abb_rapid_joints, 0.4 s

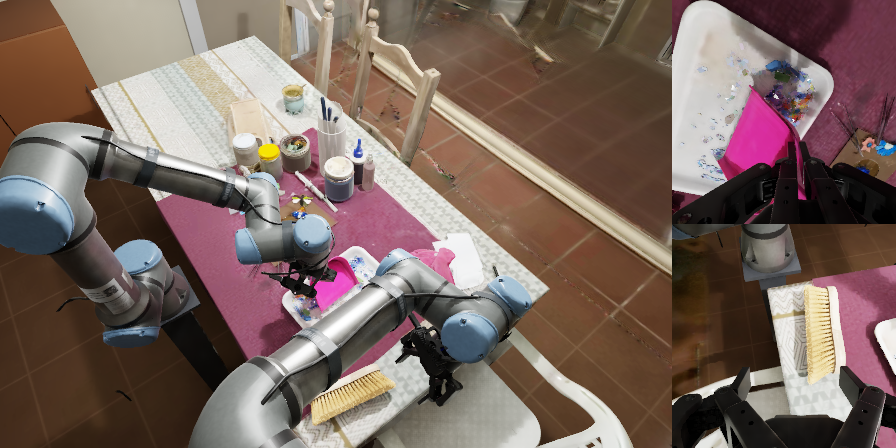R joints -80 -94 -106 -101 101 -163, 365 -317 179, -52 10 -85, 18 98 1, 87. L joints -117 -91 -121 -59 104 119, 357 51 118, 9 24 -97, -55 82 15, 6. Camera 79 -459 1082, 35 50 -79, 82 -58 0
T_ROB_R: MoveAbsJ [-79.6,-93.9,-105.5,-101.0,101.5,-163.0], vmax, fine, tool0;
T_ROB_R: g_MoveTo 86.9;
T_ROB_L: MoveAbsJ [-116.8,-91.1,-121.3,-59.1,104.3,119.5], vmax, fine, tool0;
T_ROB_L: g_MoveTo 5.7;

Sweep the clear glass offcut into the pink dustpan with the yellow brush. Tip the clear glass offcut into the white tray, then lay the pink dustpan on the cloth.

T_ROB_R: MoveAbsJ [-81.3,-94.5,-103.3,-103.0,100.5,-164.5], vmax, fine, tool0;
T_ROB_R: g_MoveTo 87.1;
T_ROB_L: g_MoveTo 0.0;
